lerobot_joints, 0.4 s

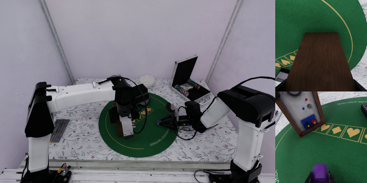R joints 24 112 33 47 -54 -11, 283 -123 42, 13 94 -32, 94 -22 -26, 21. L joints -61 115 104 -76 -15 104, 231 76 135, 25 8 -96, -27 96 1, 86. Camera -167 -1 655, 76 2 -65, 2 -100 0
{"right_j1.pos": 24.4, "right_j2.pos": 112.1, "right_j3.pos": 33.0, "right_j4.pos": 47.0, "right_j5.pos": -53.6, "right_j6.pos": -10.7, "right_grip.pos": 22, "left_j1.pos": -61.2, "left_j2.pos": 115.2, "left_j3.pos": 104.3, "left_j4.pos": -76.3, "left_j5.pos": -14.7, "left_j6.pos": 103.9, "left_grip.pos": 91}

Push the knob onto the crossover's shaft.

{"right_j1.pos": 28.2, "right_j2.pos": 132.9, "right_j3.pos": 55.6, "right_j4.pos": 74.0, "right_j5.pos": -70.7, "right_j6.pos": 1.0, "right_grip.pos": 11, "left_j1.pos": -61.1, "left_j2.pos": 115.8, "left_j3.pos": 104.3, "left_j4.pos": -75.9, "left_j5.pos": -14.2, "left_j6.pos": 103.5, "left_grip.pos": 76}
